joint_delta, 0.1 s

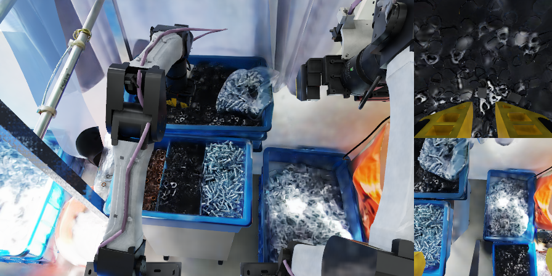R joints -13 76 98 -83 -5 -12, 272 -219 324, 48 -2 -88, 0 -100 2, 94. L joints -10 142 124 -70 -2 -1, 483 95 37, 5 2 -100, -15 -99 -3, 19. Camera -87 9 710, 55 0 -83, 0 -100 0

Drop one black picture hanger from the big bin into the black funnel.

L507531540463515521501
